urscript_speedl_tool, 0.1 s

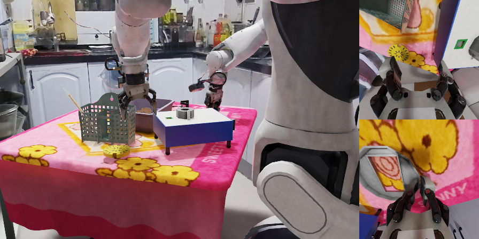R 138 378 1410, -13 98 16, 74 -1 67, 3. L -127 276 997, 5 99 12, 96 -8 27, 97. Camera 395, 0 28 96, 100 0 0

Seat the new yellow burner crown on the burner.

speedl(in_tool([0.000, 0.000, 0.000, 0.00, 0.00, 0.00]), a=5) # right
rq_move(255) # right
speedl(in_tool([-0.019, -0.071, 0.053, 0.03, 0.31, 0.22]), a=5) # left
rq_move(59) # left
